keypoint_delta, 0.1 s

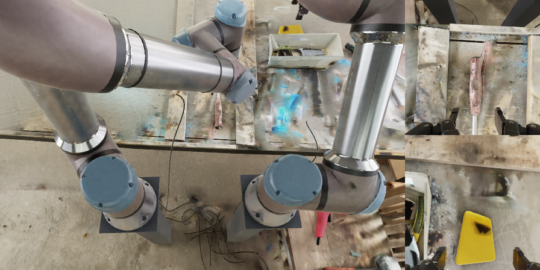R 398 733 944, 0 100 0, -1 0 100, 88. L 73 729 539, 0 100 0, -100 0 1, 51. Camera 840, 1 89 45, 100 -2 0

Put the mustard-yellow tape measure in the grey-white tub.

R501512499499499501499499501 L500500500496500500505500500
